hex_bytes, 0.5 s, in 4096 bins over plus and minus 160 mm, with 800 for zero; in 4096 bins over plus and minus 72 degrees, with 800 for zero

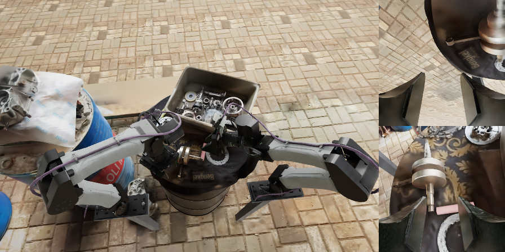R 49 751 376, -91 34 23, 31 18 93, 44. L -93 739 264, 1 100 2, 56 -2 82, 51. Camera 865, -2 85 52, 100 2 0

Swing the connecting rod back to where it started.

7FE7FA8017FC7F78057CB7FD8087FC7FA80180165E
